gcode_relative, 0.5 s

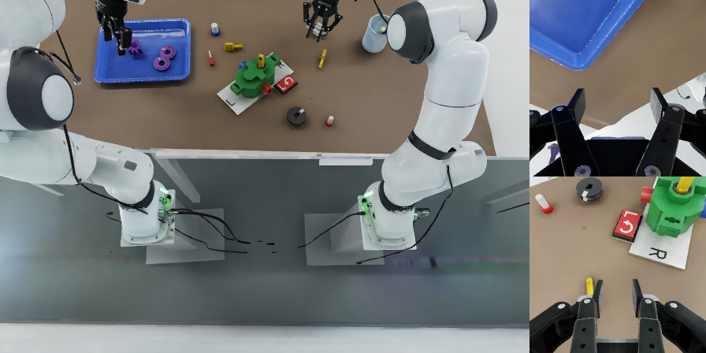R 516 -155 99, -59 27 -76, 46 89 -4, 35. L 385 457 193, -28 30 -91, -74 -67 0, 68. Camera -281 14 1001, 31 -1 -95, 1 -100 1

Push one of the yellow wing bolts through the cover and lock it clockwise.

T1 G91 G1 X22.6 Y-38.6 Z-12.8 A3.6 B5.2 C5.3 S35.9
T2 G91 G1 X-0.1 Y-0.4 Z0.1 A0.0 B0.0 C0.0 S67.5
